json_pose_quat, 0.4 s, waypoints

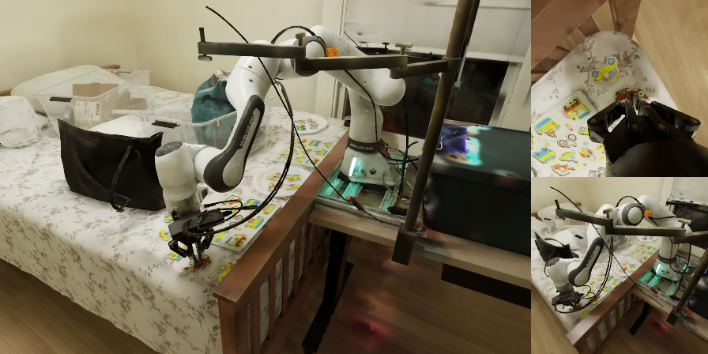R 291 635 26, -14 1 -99, 56 83 -7, 11. Camera -228 1201 718, 41 -77 -49, -88 -47 0
{"arm": {"position": [0.291, 0.635, 0.026], "rotation": [0.067, -0.295, -0.953, 0.018], "gripper": 0.011}}

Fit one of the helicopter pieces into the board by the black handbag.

{"arm": {"position": [0.292, 0.632, 0.057], "rotation": [0.068, -0.296, -0.953, 0.017], "gripper": 0.000}}
